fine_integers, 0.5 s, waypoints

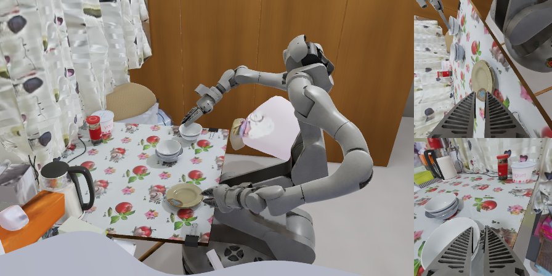R 509 -279 63, 64 57 -51, 56 -80 -20, 25. L 326 305 100, 65 -54 -54, -41 35 -84, 20. Camera 147 1563 1251, 11 -82 -56, -99 -13 0
50881,-27859,6261,-23213,-5883,-11987,2470,32579,30511,10013,-10276,22194,-12089,2032

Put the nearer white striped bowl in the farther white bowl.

50744,-27621,5388,-23178,-5826,-11944,0,32582,30521,10004,-10272,22191,-12096,2150
